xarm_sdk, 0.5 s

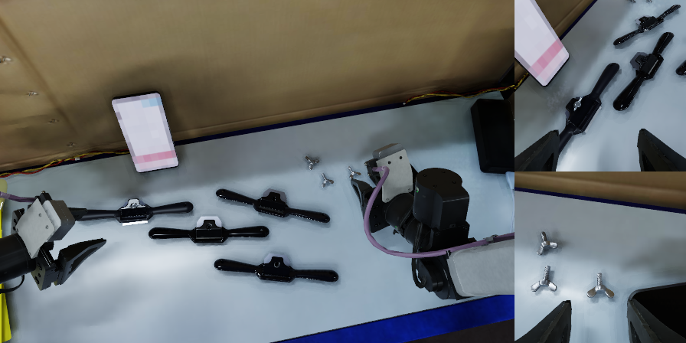R 371 -196 43, 81 19 -55, 23 -97 0, 37. L 351 265 107, 37 -77 -52, -90 -43 -2, 53. Camera 112 50 739, 41 -8 -91, -19 -98 0
right.set_servo_cartesian([370.8, -196.1, 42.6, -179.7, -56.4, 12.9])
right.set_gripper_position(352)
left.set_servo_cartesian([351.4, 265.3, 107.2, -178.3, -58.7, -66.0])
left.set_gripper_position(507)

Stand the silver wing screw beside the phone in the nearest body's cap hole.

right.set_servo_cartesian([371.4, -196.0, 43.6, -179.7, -56.7, 13.0])
right.set_gripper_position(347)
left.set_servo_cartesian([349.0, 272.5, 110.9, -180.8, -63.9, -65.6])
left.set_gripper_position(496)
